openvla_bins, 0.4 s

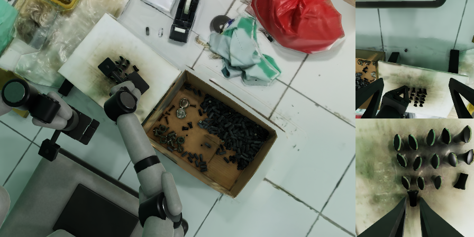R -153 -89 1342, -17 -11 98, 73 -68 5, 18. L -272 14 1190, 3 12 99, -87 -49 9, 89. Camera 1462, 0 -8 -100

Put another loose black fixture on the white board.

128 129 124 128 128 128 51 128 128 128 128 128 128 252
